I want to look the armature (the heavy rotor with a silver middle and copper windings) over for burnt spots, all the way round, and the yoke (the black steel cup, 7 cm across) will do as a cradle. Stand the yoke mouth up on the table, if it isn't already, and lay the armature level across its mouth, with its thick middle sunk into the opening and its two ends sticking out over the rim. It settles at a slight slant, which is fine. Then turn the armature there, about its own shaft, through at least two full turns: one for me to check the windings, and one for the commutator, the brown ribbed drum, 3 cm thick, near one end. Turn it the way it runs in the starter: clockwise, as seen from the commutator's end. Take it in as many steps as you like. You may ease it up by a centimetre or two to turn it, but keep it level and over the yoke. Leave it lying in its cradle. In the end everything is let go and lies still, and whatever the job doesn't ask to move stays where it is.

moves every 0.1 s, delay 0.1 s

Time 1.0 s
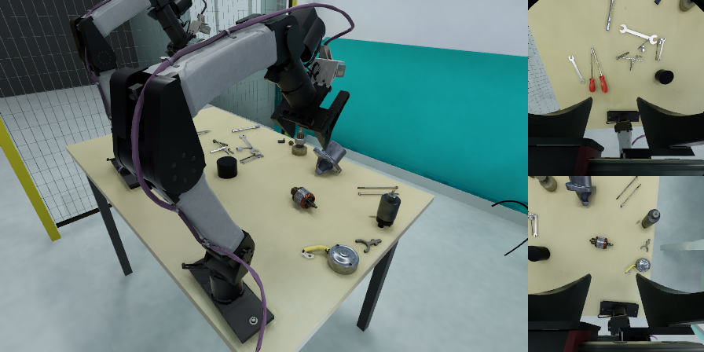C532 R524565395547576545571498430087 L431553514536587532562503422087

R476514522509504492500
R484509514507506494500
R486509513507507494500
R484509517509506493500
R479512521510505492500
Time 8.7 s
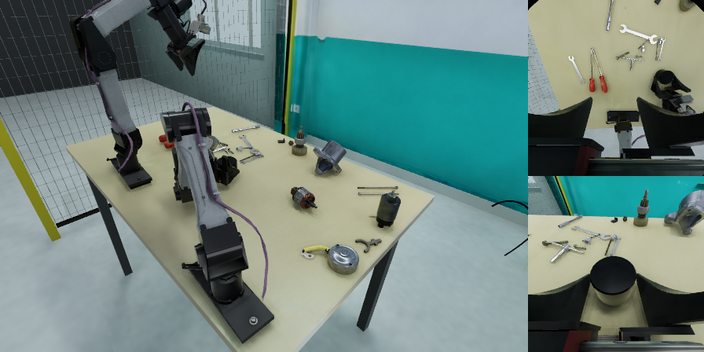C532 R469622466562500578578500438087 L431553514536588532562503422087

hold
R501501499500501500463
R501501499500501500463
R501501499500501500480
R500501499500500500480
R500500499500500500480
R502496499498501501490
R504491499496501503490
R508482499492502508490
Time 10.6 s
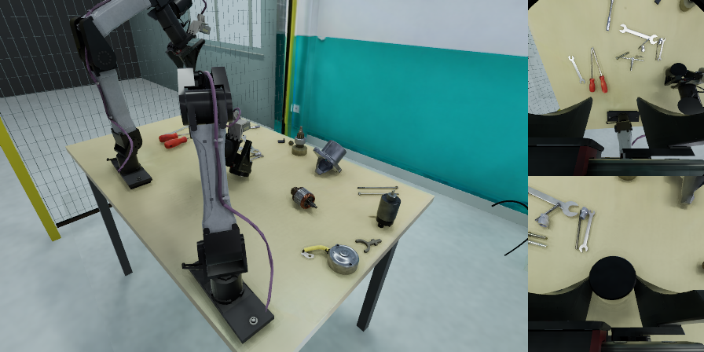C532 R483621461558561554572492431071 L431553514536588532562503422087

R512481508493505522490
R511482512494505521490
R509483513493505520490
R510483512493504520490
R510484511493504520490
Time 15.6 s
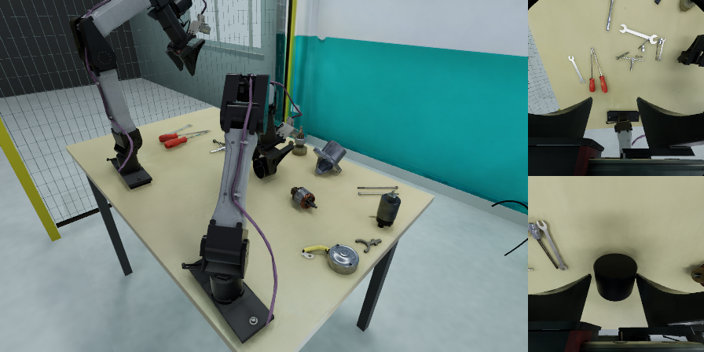C532 R499622460517597518561504421086 L431553514536588532562503422087

R506497499509503482500
R507497498509504482500
R507497497509504482500
R507496498509504481500
R507496497509504481500
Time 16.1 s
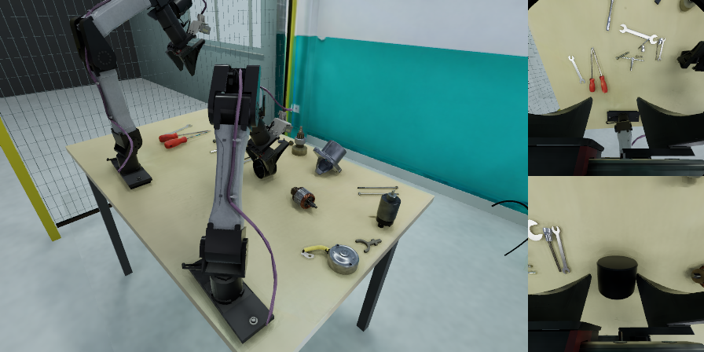C532 R499621461535588532561504421086 L431553514536588532562503422087

R507496497510504481500
R508497496510505481500
R508497496509504481500
R508498496508504481500
R508498496508504482500
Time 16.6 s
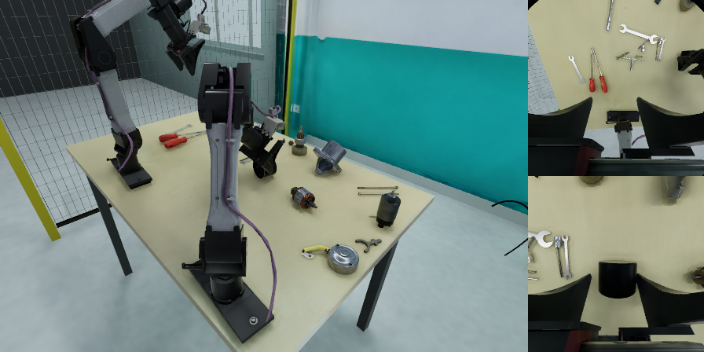C532 R500620462552573545561505421086 L431553514536588532562503422087

R507499495507503482500
R506499495507503483500
R506499494506503483500
R506499494506503483500
R506499494505503484500
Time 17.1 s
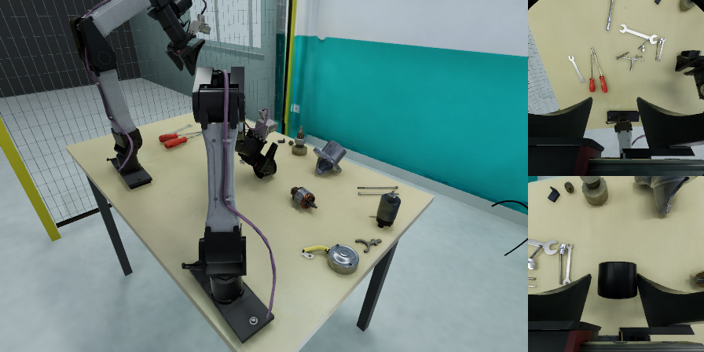C532 R501620463565555553560506420086 L431553514536588532562503422087

R505500493504503484500
R505503492504503484500
R505506490503503484500
R505511489501503484500
R505517488499504484500
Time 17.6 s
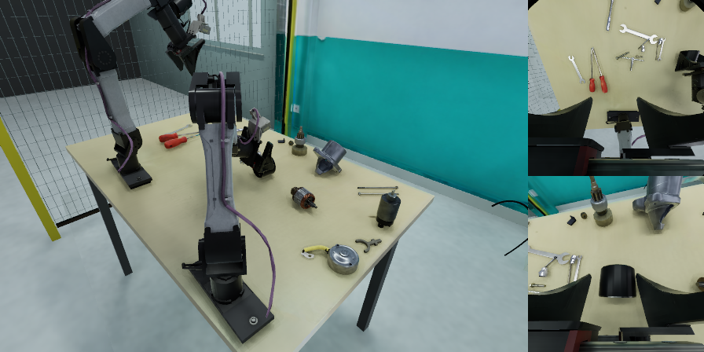C532 R501615465572533560561511421086 L431553514536588532562503422087

R505523487497504483500
R504527485497504483500
R504527485496504482500
R503527485495504482500
R503528485493504483500
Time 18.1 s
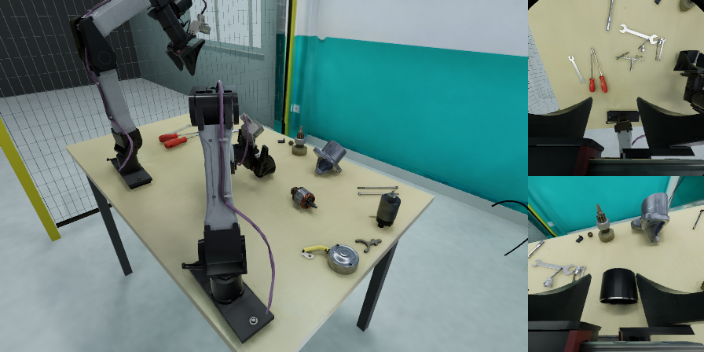C532 R502613465578510562560514421086 L431553514536588532562503422087

R503528485491504486500
R503527487490503488500
R502524489490503492500
R501523491490502494500
R500520492492501497500
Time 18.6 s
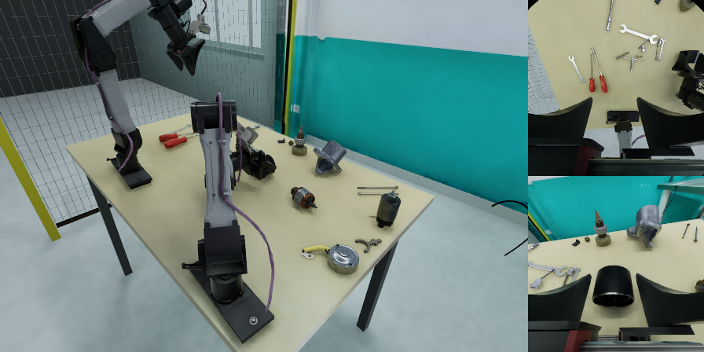C532 R503615464580498560560506420086 L431553514536588532562503422087

R499519493494501498500
R499519494495501499500
R499517494496501499500
R500510496
R501504497
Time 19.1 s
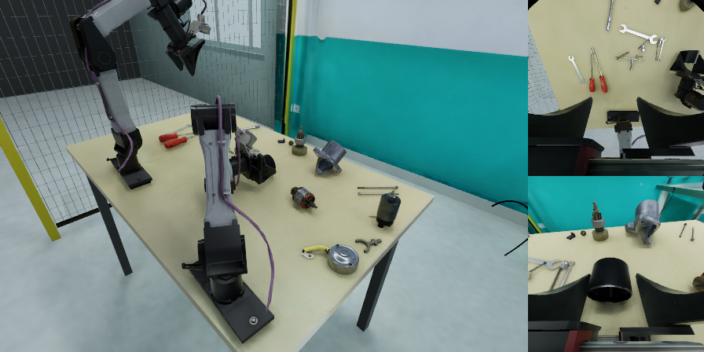C532 R503619462581500559559501419086 L431553514536588532562503422087

hold
hold
hold
hold
R500501500500500500464
R500501501500500500464
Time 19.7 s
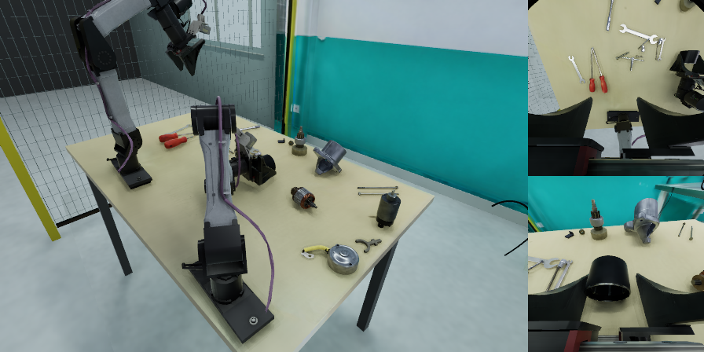C532 R503620462581500559559501419079 L431553514536588532562503422087

R501502500499501500479
R501501500499500500480
R501501500499500500480
R501501500499500500480
R501497500498500502490
R500494501496499505490
R499488501494498510490
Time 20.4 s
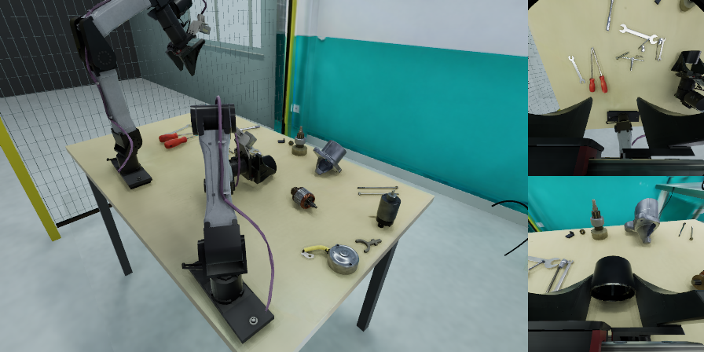C532 R503620462581502559559499419071 L431553514536588532562503422087

R499483501494497515490
R500482501496496520490
R500481505499497523490
R499482510500497525490
R497482514500497526490
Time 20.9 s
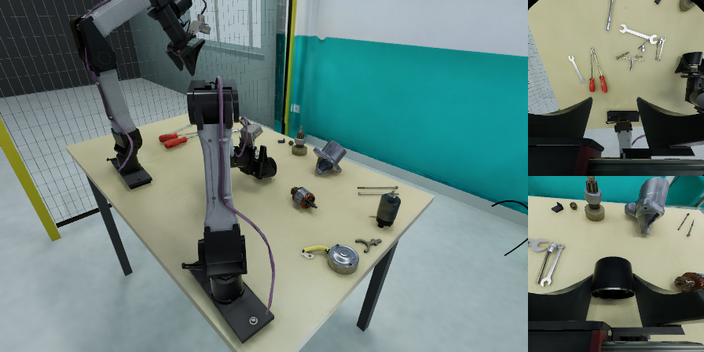C532 R503620458577531557562486423071 L431553514536588532562503422087

R495483515499496526490
R493483515499496526490
R491484515498495526490
R489484515497495526490
R488485515495495526490
